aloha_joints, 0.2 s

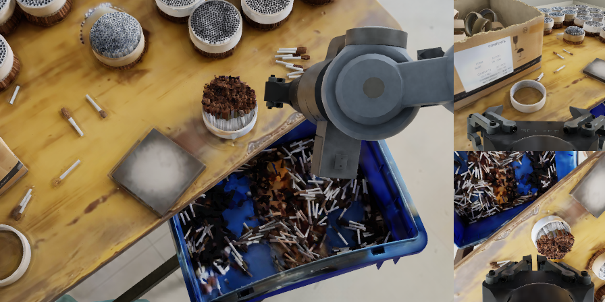R joints 30 42 -75 120 -29 -11 -62, 465 -104 85, 45 11 -89, 30 92 26, 8. L joints 108 -80 -73 -135 -14 34 44, 304 335 80, 79 -21 -57, -25 -97 0, 103. Camera 143 78 904, 31 -11 -95, -33 -95 0
[1.886, -1.404, -1.278, -2.350, -0.241, 0.592, 0.769, 1.00, 0.519, 0.731, -1.314, 2.089, -0.504, -0.198, -1.084, 0.08]

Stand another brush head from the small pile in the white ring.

[1.886, -1.404, -1.278, -2.350, -0.241, 0.592, 0.769, 1.00, 0.493, 0.593, -1.296, 2.051, -0.456, -0.114, -0.965, 0.08]
